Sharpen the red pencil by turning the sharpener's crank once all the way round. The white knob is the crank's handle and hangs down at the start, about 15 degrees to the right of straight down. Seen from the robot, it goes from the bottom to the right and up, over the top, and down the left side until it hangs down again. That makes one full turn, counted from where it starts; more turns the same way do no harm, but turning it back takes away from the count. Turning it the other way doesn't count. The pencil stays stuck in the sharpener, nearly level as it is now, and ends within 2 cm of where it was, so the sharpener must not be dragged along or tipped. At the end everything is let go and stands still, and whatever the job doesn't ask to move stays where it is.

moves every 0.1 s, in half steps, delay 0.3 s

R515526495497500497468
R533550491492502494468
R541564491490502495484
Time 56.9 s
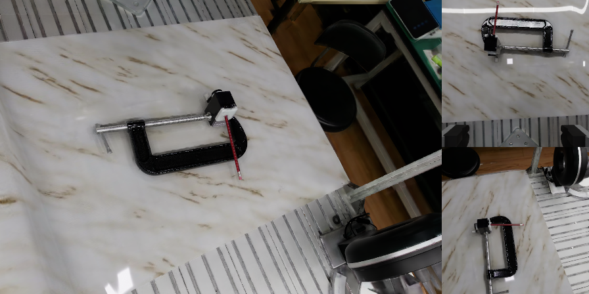C555 R540613403502600500409501459079e490529507

R539562489492500494506
R534556489492500490505
R534560489492502490500
R533564491491502490500
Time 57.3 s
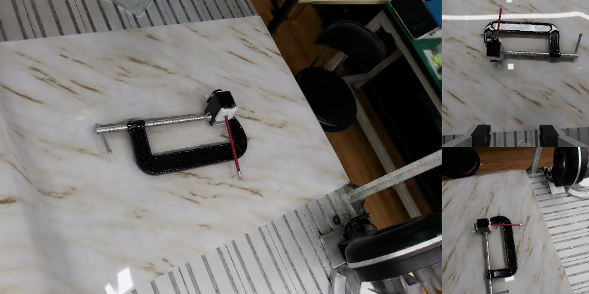C555 R547624401505600494409502460047e493527501

R535562491491500490500
R533560491491500490500
R531562492491500490500
R529564491489502491500
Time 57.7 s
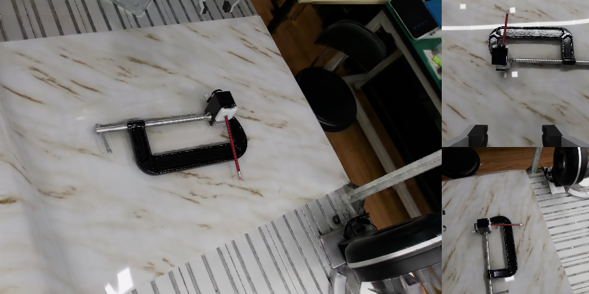C555 R553636399512598488409506460047e498524491

R525560494489502493500
R523560493488500496500
R525560492489500497500
R518554492489502499500
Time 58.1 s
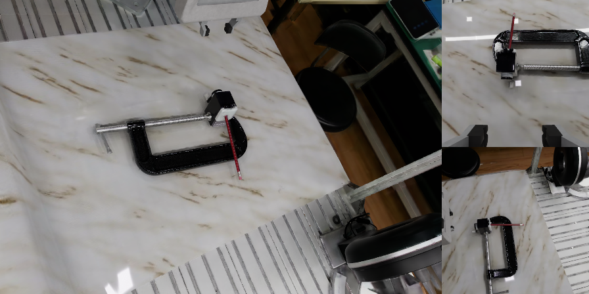C555 R559649398518596480409509461047e507523476

R516550492490504501500
R515540493490504501500
R516540497490502503500
R511530494492502502500
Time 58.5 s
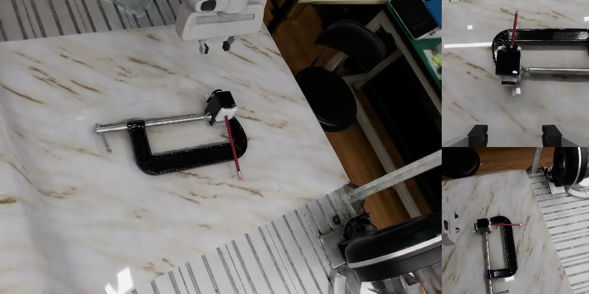C555 R563659397519595474408507461047e517525462

R504522492494502502500
R505520496
R506520500496502501500
R504518499
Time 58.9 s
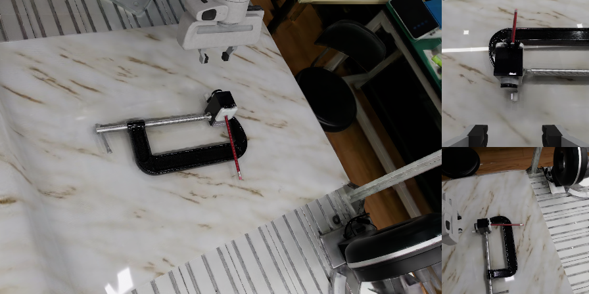C555 R565666396517593468408504462047e527529454

R504514499496502501500
R506516498496502501500
R506516498494502502500
R504512499
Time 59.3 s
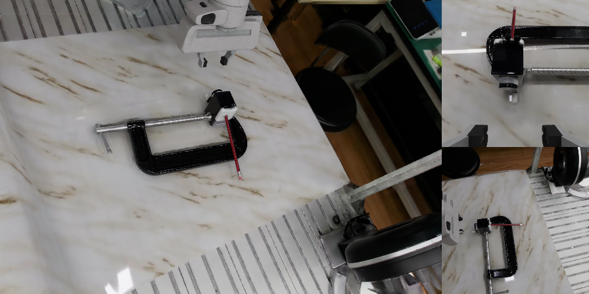C555 R566670396516593466407502463047e532532451

R501506497
hold
hold
hold
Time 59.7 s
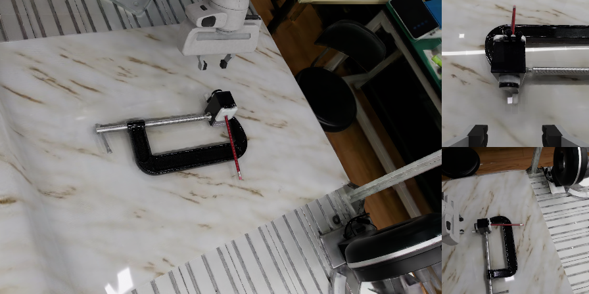C555 R566672396514592463407500464047e535534448

hold
R505528490
R510556478501502502500
R510564473
R512552479500502500483
R510534486499500498483
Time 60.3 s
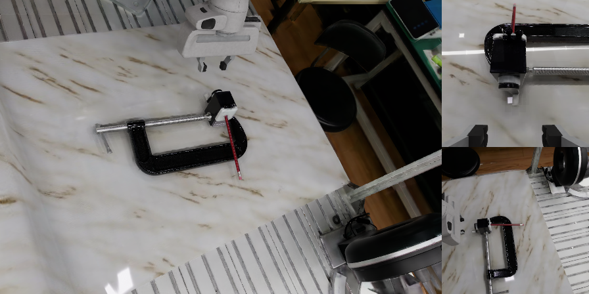C555 R567675395514592464407500464047e537536446

R506532487499500498495
R504530488499500498509
R506524492
R506516492
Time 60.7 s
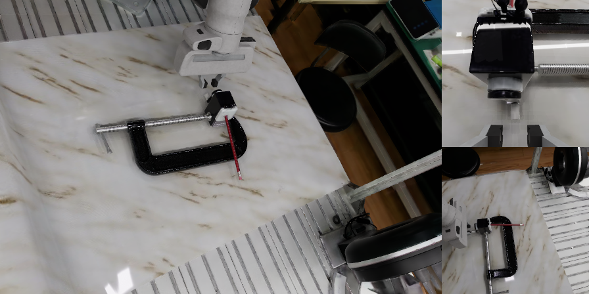C555 R568686390513592464406500465029e543546436

R504514494
R504514494
R503514495e514514498
R503512495500500500489e515514499
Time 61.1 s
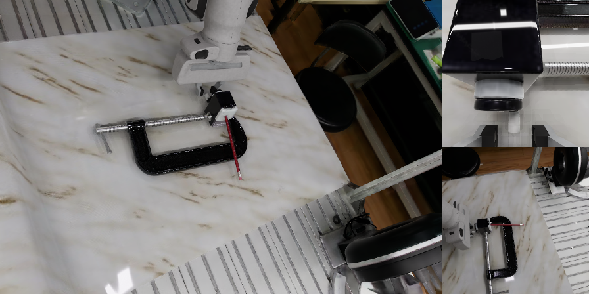C555 R569690389514592464406500465029e545550432

R503512497498500501489
R504506499
R501504497500502500505
hold
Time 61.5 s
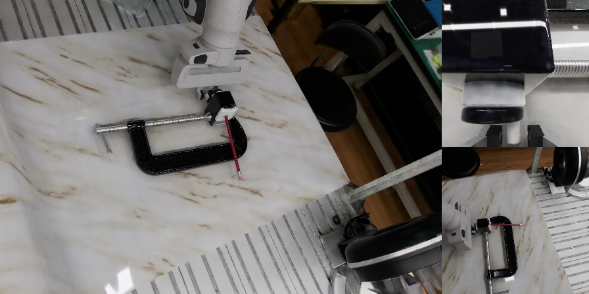C555 R570693388514592464406500465013e547552431

hold
hold
hold
R493496498
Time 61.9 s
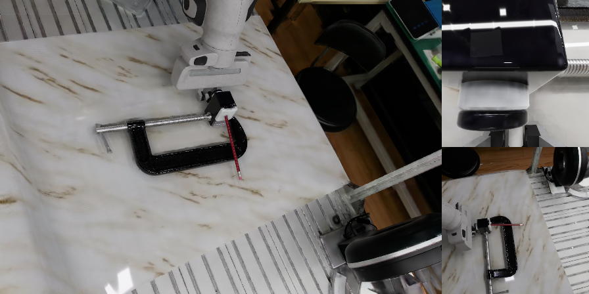C555 R570694387513592464406500465017e548553431

R484496497
R481496494500500500493
R484496495500498500493
R488492496
R486486496
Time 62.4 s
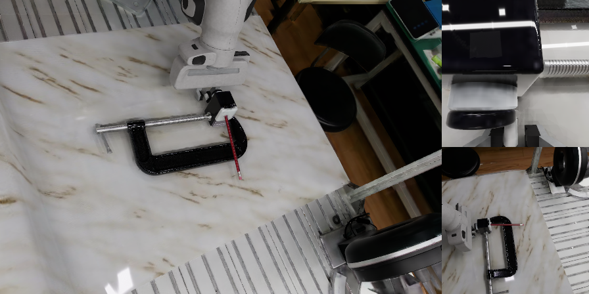C555 R567693387513592464406500466013e546552430

R484478495
R484472497
R489466497
R494462500
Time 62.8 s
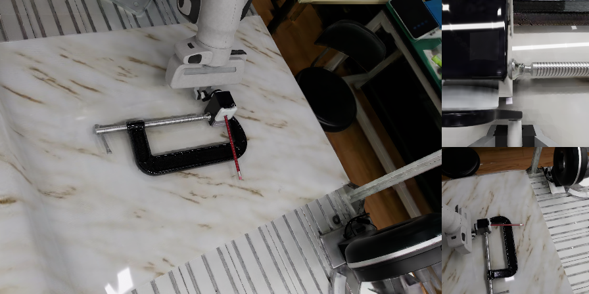C555 R565691386513592464406500465011e544550430

R501462502
R506462504
R513466506
R515468508
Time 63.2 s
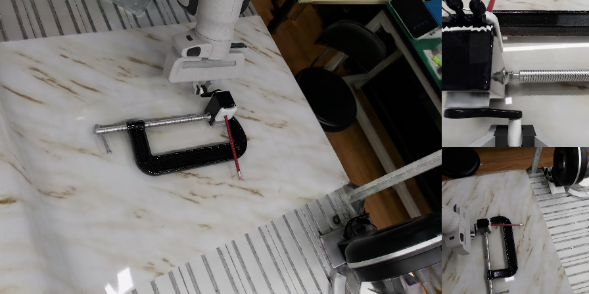C555 R563685386513592464406500465011e540545434

R517476507
R515480508
R515486506498500501507
R517488507500500500507
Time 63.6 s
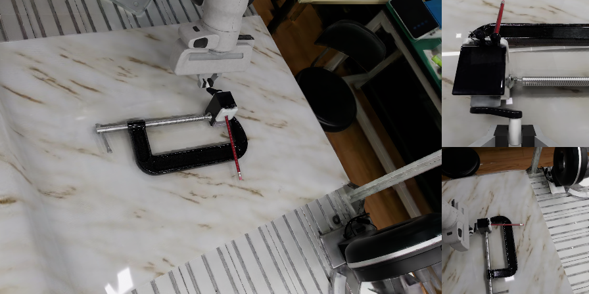C555 R565678387513592464406500465011e538539441

R517492507500500500506
R516492505
R519494506
R524496509
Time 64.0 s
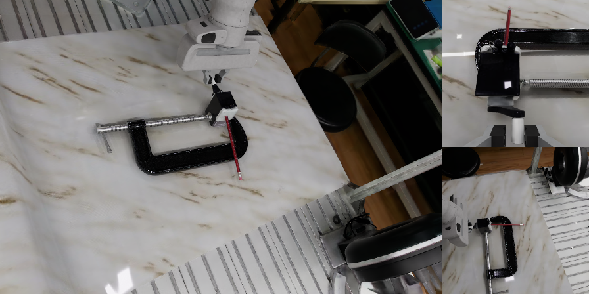C555 R569675388514592464406500465016e539538445

R526500508
R523504507
R523512507500500500494
R525518506500500500494
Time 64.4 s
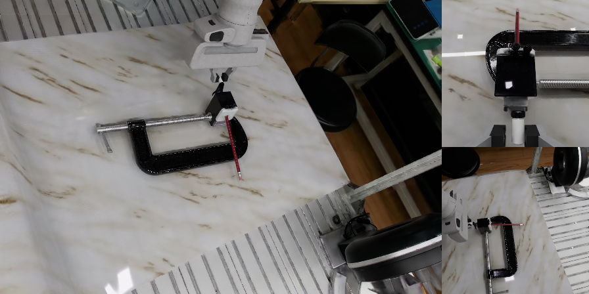C555 R573674390514592464406500465016e541538448

R523526505
R523534505
R515540501
R508542499
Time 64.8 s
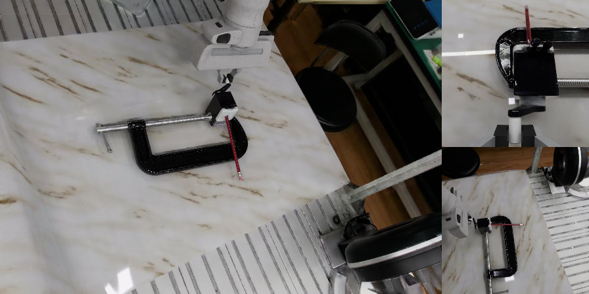C555 R578677392514592464406500465011e545540447

R499540496e526534477
R494540494e524534477
R489536493
R487532492
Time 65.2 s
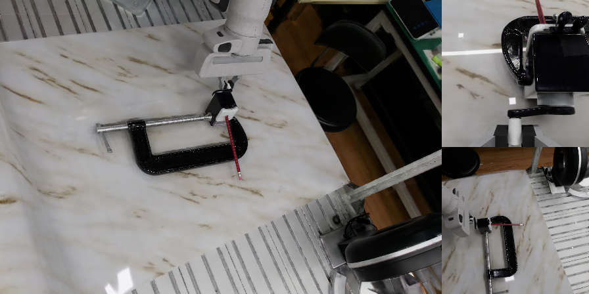C555 R580685392514592464406500465011e550546443

R487524492
R487520492
R485514492498500501507
R485512492498500501507
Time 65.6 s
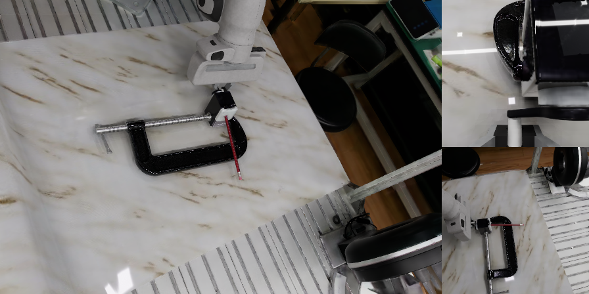C555 R578691391513592464406500465011e553551439

R485508492499500498506
R485504492
R479502492
R479502494
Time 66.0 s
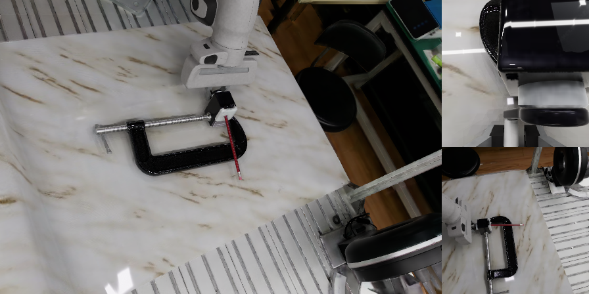C555 R575693389513592464406500465016e552553436

R489500497
R491500497
R491498497
R486498496
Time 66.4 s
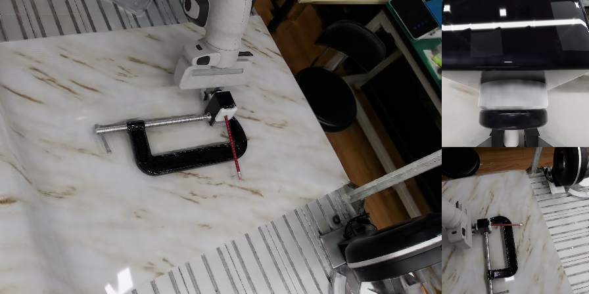C555 R571694388514592464406500466016e550553433

R491498497
R493496498
R491494499
R486492496
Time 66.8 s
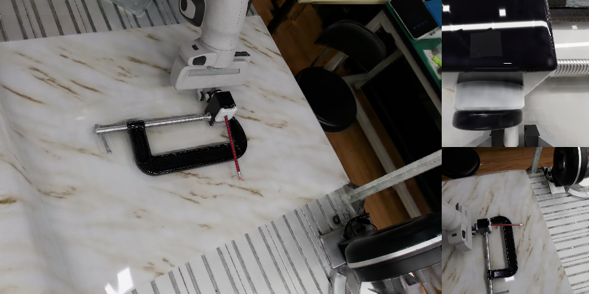C555 R569693387514592464406500466016e549553432

R491496497e499496504
Re506500506
R503502503
hold
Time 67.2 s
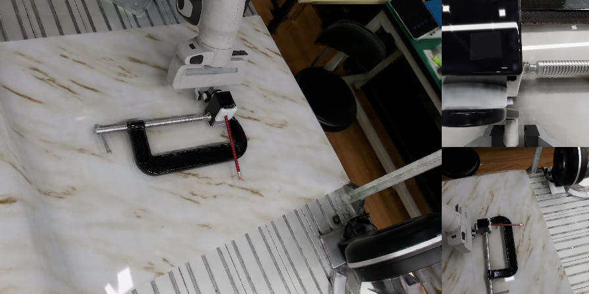C555 R567692386514592464406500465016e547552431

hold
hold
R500498500500500500531
R501496502500500500531
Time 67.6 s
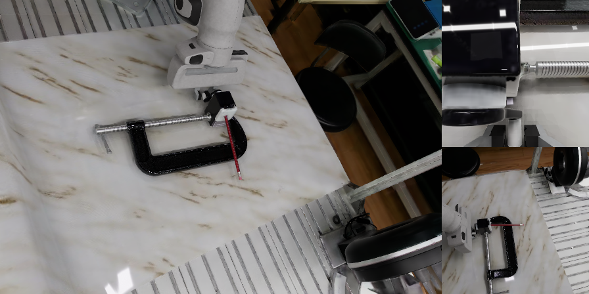C555 R567692386514592464406500465016e548552432

R501478510500500500519
R500460519
R499432530
R499420534
